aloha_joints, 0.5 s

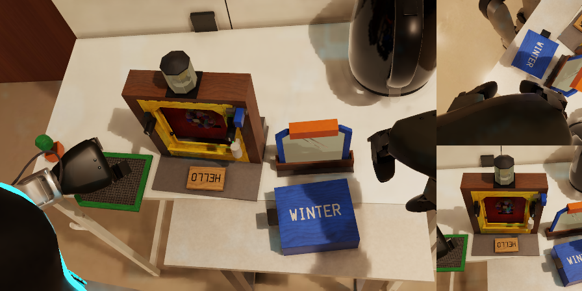R joints -38 -101 52 12 13 -39 15, 253 -266 188, -25 25 -94, 74 67 -2, 33, tips -30 63 127, -28 104 123, -56 44 54. L joints -22 64 -56 16 70 -4 39, 298 222 16, 48 19 -85, 37 -93 0, 0, tips 5 84 126, 0 88 128, 43 41 59. Camera 22 -196 708, 44 27 -86, 21 -96 -20
[-0.387, 1.112, -0.976, 0.284, 1.219, -0.070, 0.676, 0.00, 0.005, 0.084, 0.126, 0.000, 0.088, 0.128, 0.043, 0.041, 0.059, -0.664, -1.761, 0.901, 0.214, 0.227, -0.686, 0.265, 0.35, -0.030, 0.063, 0.127, -0.028, 0.104, 0.123, -0.056, 0.044, 0.054]

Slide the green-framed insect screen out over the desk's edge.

[-0.337, 1.139, -0.975, 0.223, 1.206, -0.048, 0.664, 0.00, 0.005, 0.084, 0.126, 0.000, 0.088, 0.129, 0.043, 0.041, 0.059, -0.664, -1.761, 0.901, 0.214, 0.227, -0.686, 0.265, 0.31, -0.030, 0.062, 0.127, -0.028, 0.105, 0.123, -0.056, 0.044, 0.054]
